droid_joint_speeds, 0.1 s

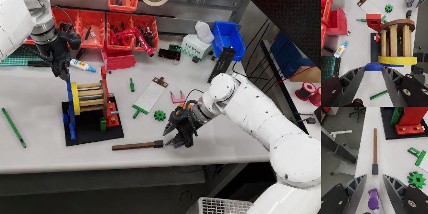R joints 34 -51 -58 -74 63 -8 68, 461 -188 46, -10 46 -88, 98 20 -1, 37. L joints -32 -75 55 -36 -67 23 -86, 580 172 184, 6 -23 -97, -96 -28 1, 34. Camera -15 -8 858, 60 -15 -79, 0 -98 18

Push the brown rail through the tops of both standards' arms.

[-0.04, -0.01, 0.00, -0.02, 0.00, 0.00, -0.06, 0.56, -0.01, -0.01, 0.02, 0.00, -0.02, -0.01, 0.00, 1.00]
